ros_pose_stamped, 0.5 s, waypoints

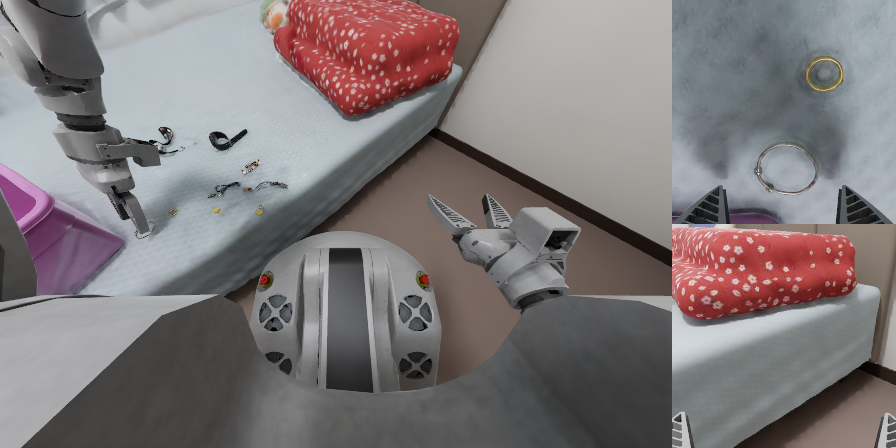R 287 -258 121, 94 0 -34, 0 -100 1, 119. L 275 568 39, -41 26 -88, -52 -85 -1, 70. Base. Head 0 62. Camera 35 25 482, 46 0 -89, 0 -100 0
right_pose: {position: {x: 0.2871, y: -0.2576, z: 0.1205}, orientation: {x: 0.819, y: 0.004, z: 0.573, w: 0.002}}
right_gripper: {position: 0.1191}
left_pose: {position: {x: 0.2751, y: 0.5684, z: 0.0395}, orientation: {x: -0.933, y: 0.260, z: 0.239, w: 0.072}}
left_gripper: {position: 0.0698}
base: {forward: 0.0000, left: 0.0000, turn_left: 0.000}
head: {pan: 0.000, tilt: 1.085}

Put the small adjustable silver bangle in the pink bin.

left_pose: {position: {x: 0.2728, y: 0.5682, z: 0.0240}, orientation: {x: -0.934, y: 0.256, z: 0.240, w: 0.067}}
left_gripper: {position: 0.0635}
head: {pan: 0.000, tilt: 1.083}
